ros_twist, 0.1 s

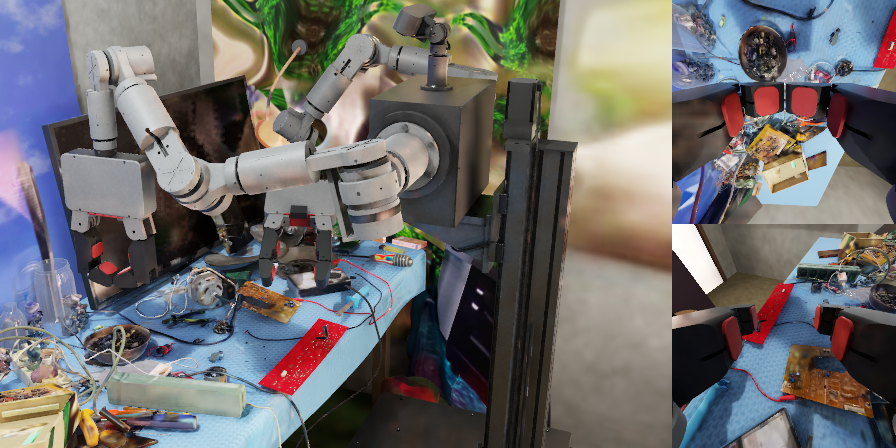R 301 63 116, -26 80 -54, 95 31 1, 106. L 525 410 191, 0 0 -100, -100 0 0, 0. Camera -420 1593 866, 35 -87 -34, -93 -37 0

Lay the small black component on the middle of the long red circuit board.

right_twist: {linear: {x: 0.036, y: 0.059, z: -0.012}, angular: {x: 0.09, y: 0.01, z: -0.17}}
right_gripper: {position: 0.106}
left_twist: {linear: {x: 0.000, y: 0.000, z: 0.000}, angular: {x: 0.00, y: 0.00, z: 0.00}}
left_gripper: {position: 0.000}
